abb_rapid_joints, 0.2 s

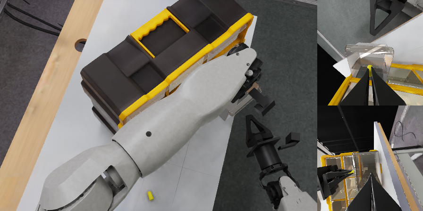R joints 25 -7 0 90 -101 -4 22, 466 -257 56, 100 3 -4, -5 9 -99, 0. L joints 47 3 -74 -72 -48 2 76, 534 -221 134, 14 -14 -98, -44 88 -19, 5. Camera 171 87 1077, 36 -10 -93, -27 -96 0
T_ROB_R: MoveAbsJ [24.5,-6.9,0.2,90.3,-100.7,-3.6,21.9], vmax, fine, tool0;
T_ROB_R: g_MoveTo 0.0;
T_ROB_L: MoveAbsJ [46.9,3.4,-74.4,-72.4,-48.3,1.7,75.8], vmax, fine, tool0;
T_ROB_L: g_MoveTo 4.8;

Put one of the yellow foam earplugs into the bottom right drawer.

T_ROB_L: MoveAbsJ [46.7,2.9,-74.8,-70.8,-48.6,1.1,74.6], vmax, fine, tool0;
T_ROB_L: g_MoveTo 4.3;
